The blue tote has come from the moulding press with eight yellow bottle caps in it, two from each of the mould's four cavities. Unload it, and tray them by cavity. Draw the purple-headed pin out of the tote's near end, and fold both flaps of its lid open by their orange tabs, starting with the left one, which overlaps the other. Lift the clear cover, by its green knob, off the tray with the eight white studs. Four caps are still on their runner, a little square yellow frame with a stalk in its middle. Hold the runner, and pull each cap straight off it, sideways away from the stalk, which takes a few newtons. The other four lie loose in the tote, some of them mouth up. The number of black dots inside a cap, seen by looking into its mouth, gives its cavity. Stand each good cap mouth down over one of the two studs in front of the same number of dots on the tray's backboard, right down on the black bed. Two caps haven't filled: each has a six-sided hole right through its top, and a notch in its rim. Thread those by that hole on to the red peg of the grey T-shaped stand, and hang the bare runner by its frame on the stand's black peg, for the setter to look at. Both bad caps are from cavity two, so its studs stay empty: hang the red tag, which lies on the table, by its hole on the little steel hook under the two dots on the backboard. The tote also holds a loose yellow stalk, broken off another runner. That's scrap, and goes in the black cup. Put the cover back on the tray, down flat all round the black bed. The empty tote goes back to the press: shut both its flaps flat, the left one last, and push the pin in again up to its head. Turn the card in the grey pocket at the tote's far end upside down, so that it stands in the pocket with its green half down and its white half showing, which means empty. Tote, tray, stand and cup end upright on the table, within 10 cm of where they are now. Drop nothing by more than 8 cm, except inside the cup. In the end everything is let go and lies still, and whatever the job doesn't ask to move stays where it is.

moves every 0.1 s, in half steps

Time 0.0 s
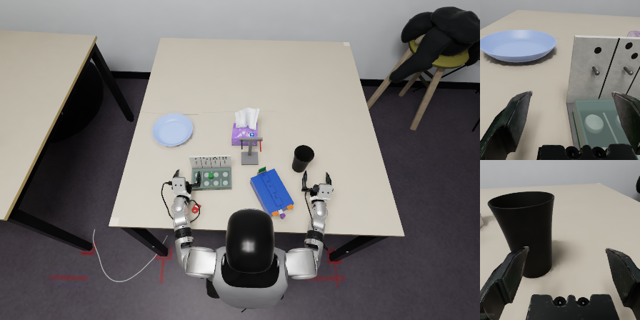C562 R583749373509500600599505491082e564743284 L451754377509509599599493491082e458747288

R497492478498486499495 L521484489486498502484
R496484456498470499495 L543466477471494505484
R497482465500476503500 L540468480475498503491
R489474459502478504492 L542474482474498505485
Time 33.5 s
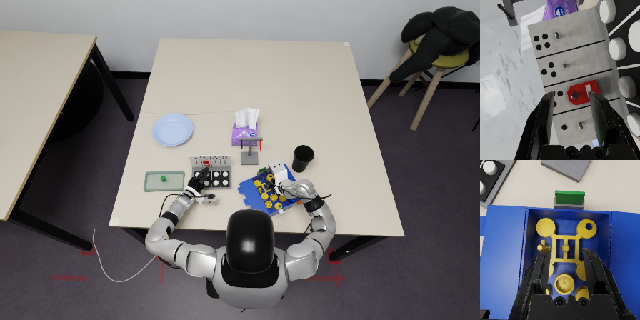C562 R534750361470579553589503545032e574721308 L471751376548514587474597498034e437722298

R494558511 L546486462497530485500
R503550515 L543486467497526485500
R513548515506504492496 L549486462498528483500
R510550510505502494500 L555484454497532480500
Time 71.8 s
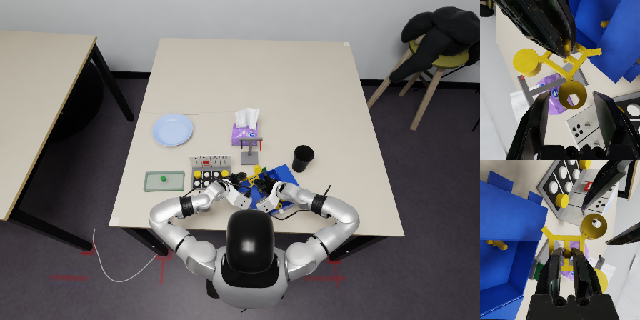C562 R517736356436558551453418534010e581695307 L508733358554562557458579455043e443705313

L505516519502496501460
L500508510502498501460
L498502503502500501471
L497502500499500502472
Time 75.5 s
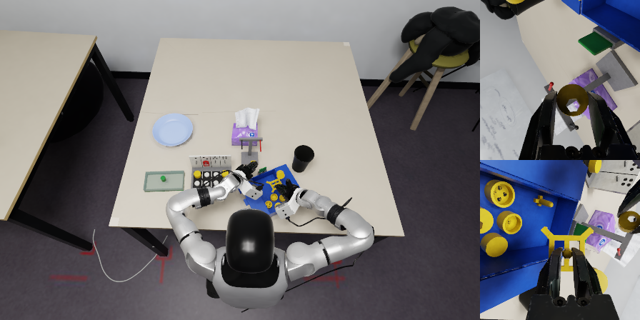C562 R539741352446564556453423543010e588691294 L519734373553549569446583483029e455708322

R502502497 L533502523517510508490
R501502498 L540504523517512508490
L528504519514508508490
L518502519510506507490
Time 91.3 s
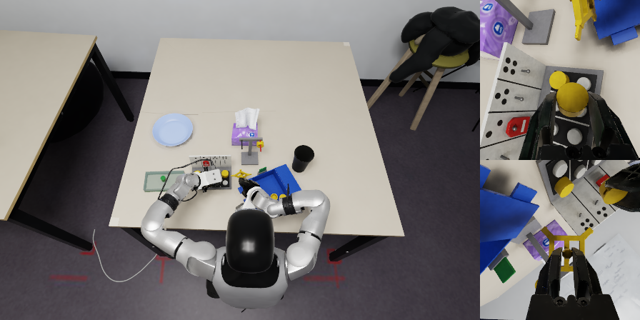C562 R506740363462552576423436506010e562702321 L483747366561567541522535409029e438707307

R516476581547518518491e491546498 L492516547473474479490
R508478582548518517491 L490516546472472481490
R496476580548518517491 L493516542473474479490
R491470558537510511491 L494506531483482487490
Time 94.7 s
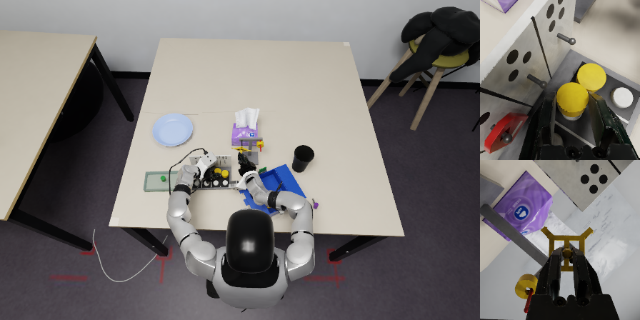C562 R505738390471519594432427493010e551714322 L482762379563567538553499415029e453717319

R504502521 L495508494
R503502520 L492508494
R503504512 L494506495
R505502506 L494504495
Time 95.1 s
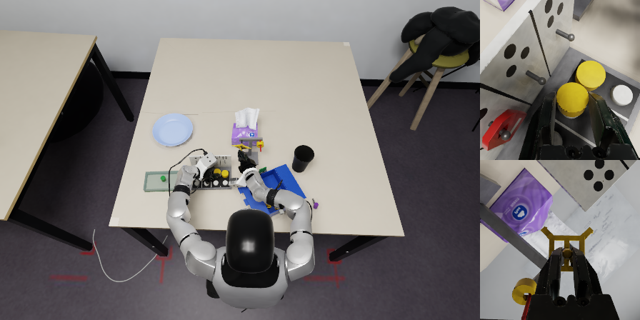C562 R505738392471519594432427493010e549714322 L481762379563567538552499415029e453717318

R503502502 L490506493
R502502501 L490508493
R503502502 L495510494496500502490
R502502501 L495508496
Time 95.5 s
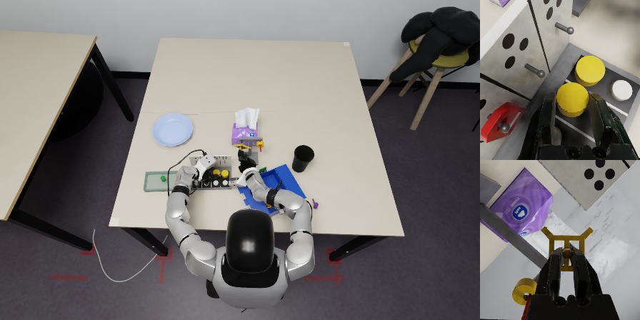C562 R505738393471519594432427494010e549714322 L480763378563568538552499415029e452717318

R502502501 L495508496
L497506498
L498506496
L498506496
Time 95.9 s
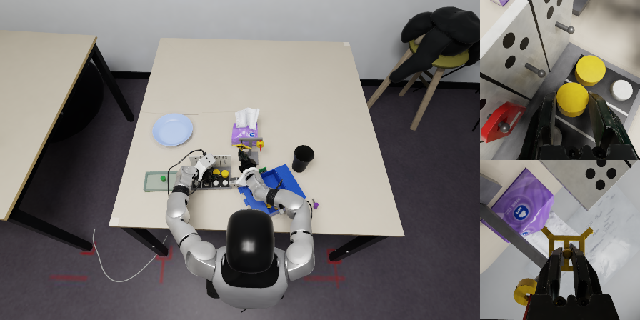C562 R506738393471519594432427494010e549714322 L480763378563568538552499415029e452717318

L497506498
L497506498
L497506498
L498504496
L500504497
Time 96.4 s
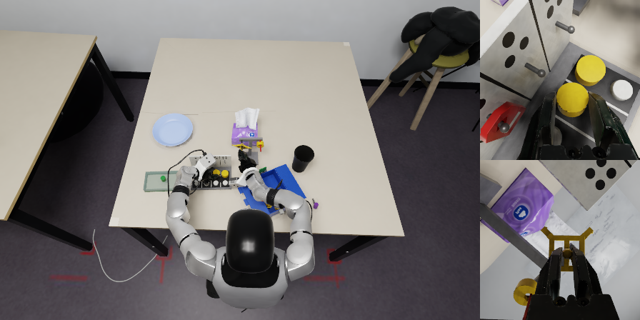C562 R506738393471519594432427494010e549714322 L480763378563568537552498415029e452717318

L497504498
hold
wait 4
R500500500500500500514 L500500500500500500514
R500500500500498500513 L500500500500500500511
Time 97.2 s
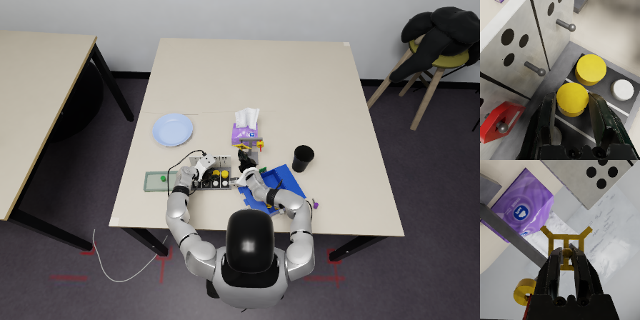C562 R506738393471519594432427494016e549714322 L480764377563569537552498415034e452718318

R500500500500498500510 L500500500501500498509
L502494504
R504500501 L504492505
L502494504
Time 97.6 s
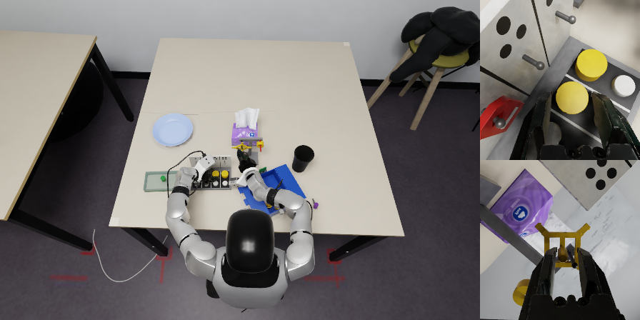C562 R505738393470519594432427494021e550713322 L479764377562569536552498415039e452717318

R508498470 L497470500
R512496441497502500500 L491448496
R506494426 L492444491
R508490428488498499500 L499464494
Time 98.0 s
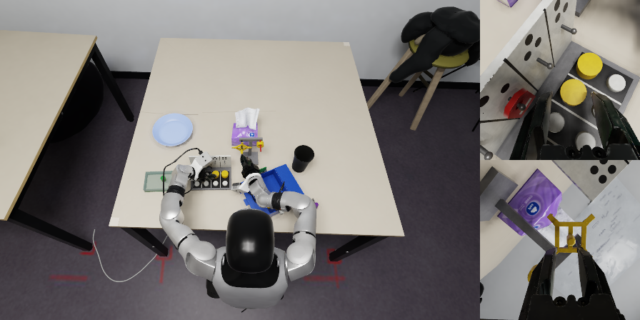C562 R509738385474524593432426500021e555711322 L477757377562569537553498415039e448714316

R511488430474500501500 L508486496
R519486439464504500506 L506494499
R512488441460504502506 L502494501
R516492449456506504507 L502494501
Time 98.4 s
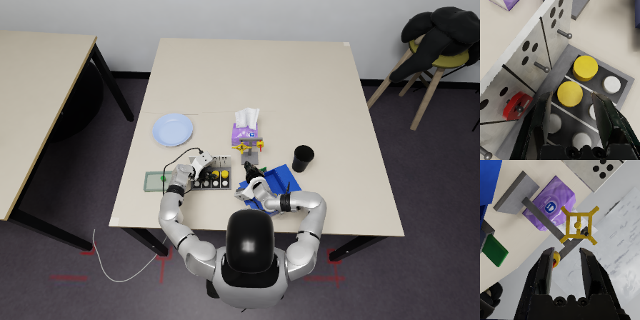C562 R514736376478542588432429517027e562705321 L477756376563569537552498415039e448714316

R521500450454508505500 L502496501
R519502452454506505500 L502496501
R518504451454506505500
R519508452452508503500
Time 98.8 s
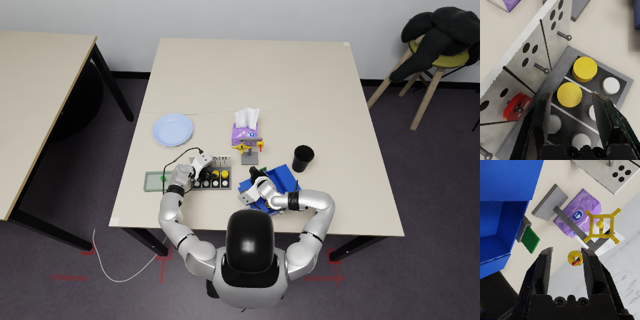C562 R519737368482564574435436540030e567700319 L478756376563568537552498415039e447714316

R518510453452508503500
R518514456454508505506
R518516456454506505506
R517520458454508505505
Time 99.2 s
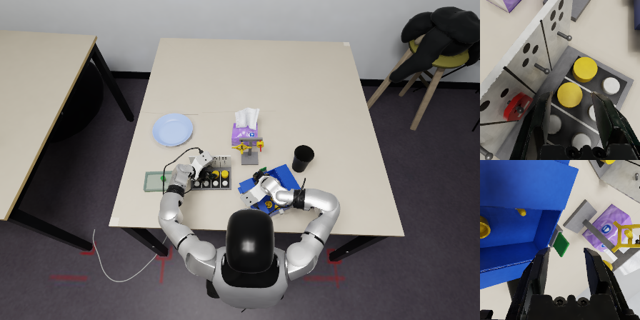C562 R523739360484582555438449559036e570697317 L478756376563568537552498415039e447714316

R520526457454508505500
R520530460454510505500
R522532459452510503500
R520532460452510503500
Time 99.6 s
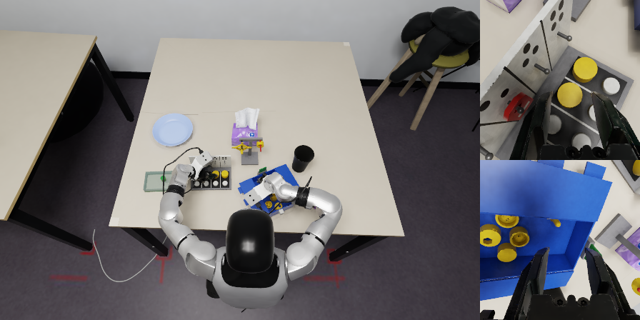C562 R527744353486594532442467575037e571698316 L478756376563568537552498415039e447714316

R522534459453510502500
R513522473470506502500
R511520476472506504500
R511520476472506504500
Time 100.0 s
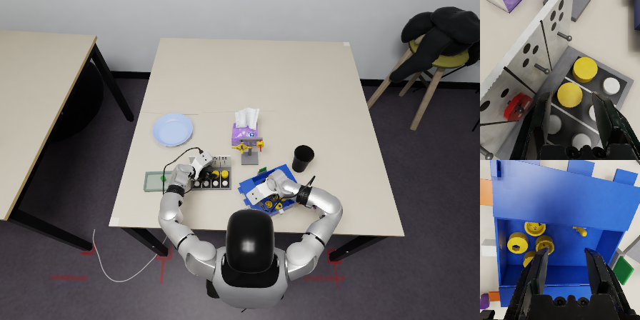C562 R530748349487598513446482582037e572699316 L478756376563568537552498415039e447714316

R514522475470506502500
R506514482480504503500
R504512485483502502505
R502512484483502502505
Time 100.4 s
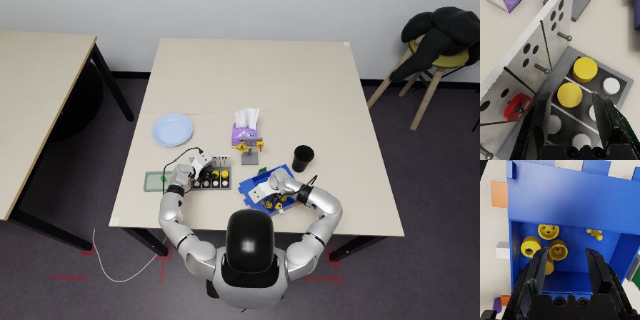C562 R532751346487599503448491585040e572700316 L478756376563568537552498415039e447714316

R503514482482504504500
R505516481482504504500
R505514481482504504500e499494502
R505512484483502502500e496490502
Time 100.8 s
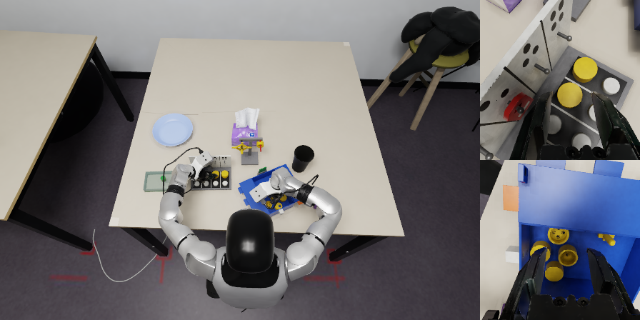C562 R533753344486599494450498587042e572700316 L478756376563568537552498415039e447714316

R504512485487502500500
R502510491492502501500
R498504496
R497502498
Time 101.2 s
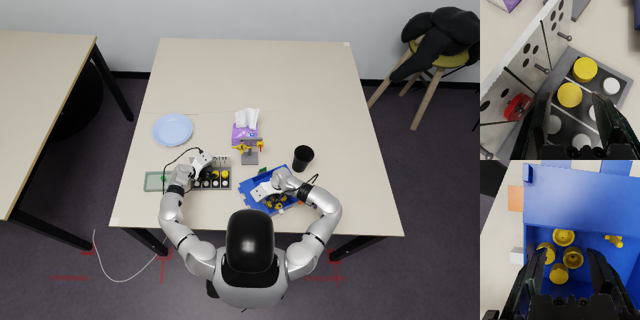C562 R533754343486599490451501587042e571699316 L478756376563568537552498415039e447714316

R498502496
R498502496
R498502496
hold
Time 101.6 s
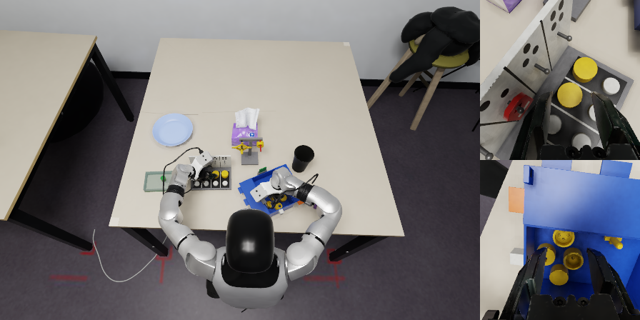C562 R533754343486598490451502587042e571700316 L478756376563568537552498415039e447714316

hold
R500518497 L511488486493500487500
R502536497 L523476470485502473500
R504548498 L532468459481502463500
R506550502 L534468456479504459500
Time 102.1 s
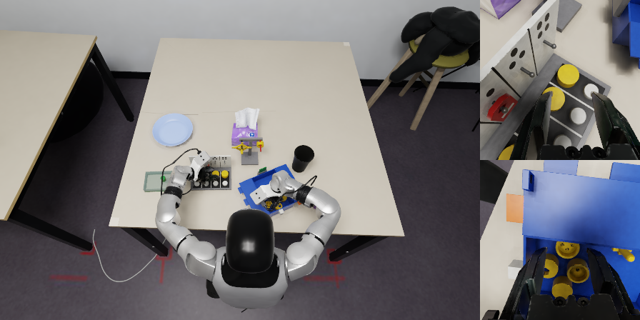C562 R532760341483598487452504587042e571703316 L481752372573561532551484415039e445713314

R506544505 L537464455480504457500
R508540509506500495500 L537464455480504457500
R508524509506498495500 L534462456480504457500
R508512509506496495500 L536462457480504457500
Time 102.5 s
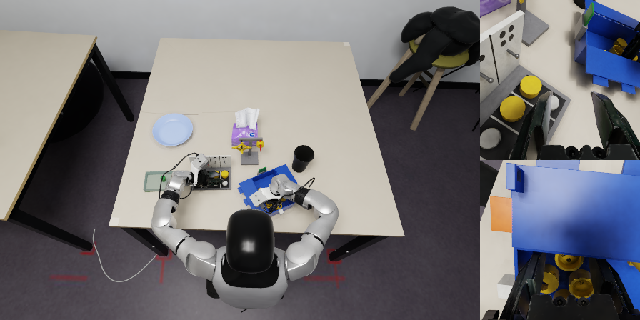C562 R532765341482597486453504588042e571706316 L486747364586544524543462418039e442715310

R508504509506496495460 L534462456479502459500
R508504509506496495460 L534460456480504457500
R508504509506496495472 L533460457480502457500
R508504509506496495472 L534458458480504457500
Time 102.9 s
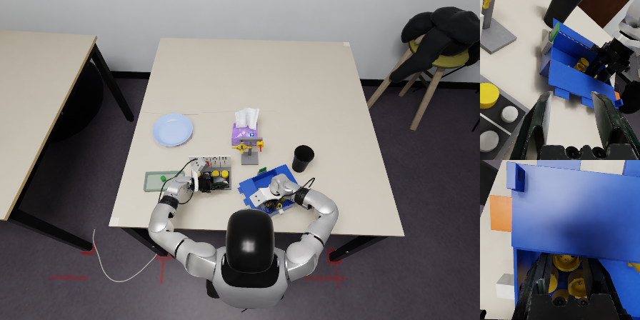C562 R532765341483598487452503587028e570706316 L492741357595525519530443424039e440716307

R507504508506498495472 L533458457480502457500
R507504508505500496490 L532458459480502457500
R507472508 L528462461482502461500
R508444506 L527462465485502463500
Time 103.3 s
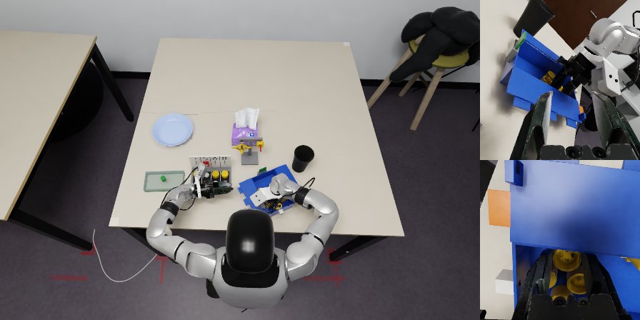C562 R534763342485598489452502588028e571705316 L497735350599504516514429431039e438719303

R502432501 L521468473488502470500
R494432501499504517490 L523468470487502467500
R494434498496508532490 L524466465482502464500e502536474
R490438497495508546490 L530462458480502457500e506548469
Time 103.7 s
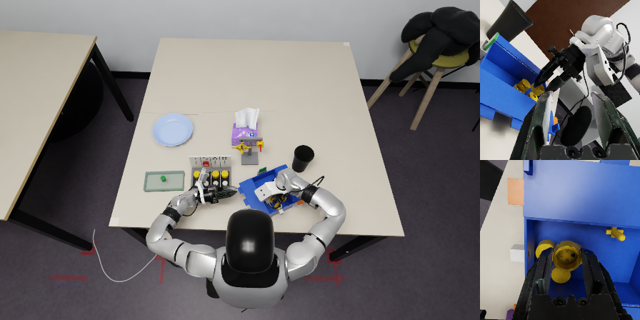C562 R535753343477597492454497589028e575700314 L501731344598486516499421439039e438723299

R481450495494506551490 L529456459482502458500
R472454497495506552490 L518464473491502473500
R468454498497508553490 L507480488495502486500
R467454497497508553490 L501494496e510522490
